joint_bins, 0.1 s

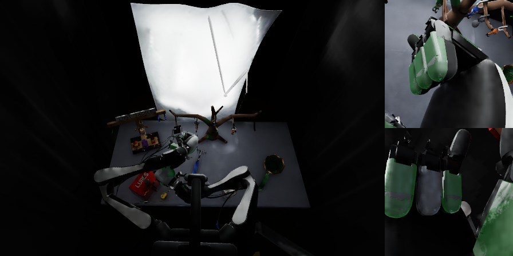R joints -36 -108 53 23 63 -125, 297 223 149, 0 82 -58, -53 -49 -69, 38, tips 39 104 68, 42 40 75, 23 75 5, 37 73 -8, 46 76 -27. L joints -7 -61 35 38 51 95, 448 105 270, 49 54 -68, 46 -83 -33, 68, tips 17 -119 84, 20 -26 87, 17 -74 18, 35 -74 8, 51 -73 -3. Camera -157 2 1291, 56 2 -83, 4 -100 0

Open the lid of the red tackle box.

135 128 126 136 125 124 93 128 128 128 128 128 128 128 128 128 128 128 128 128 128 128 128 128 128 128 128 128 197 128 128 128 128 128 128 128 128 128 128 128 128 128 128 128
